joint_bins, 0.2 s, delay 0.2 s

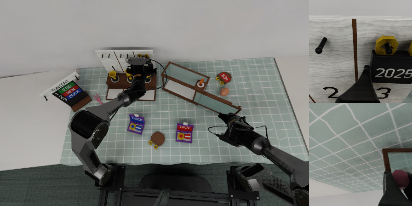R joints 28 73 -23 -56 34 -80, 245 -293 87, 50 -27 -82, 47 88 0, 20. L joints -25 111 -67 -54 -30 42, 517 130 178, 94 -5 -34, -5 -100 0, 58. Camera 0 0 850, 39 10 -91, 2 -100 -9

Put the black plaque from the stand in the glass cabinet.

128 128 128 128 128 128 0 127 128 127 124 127 131 42
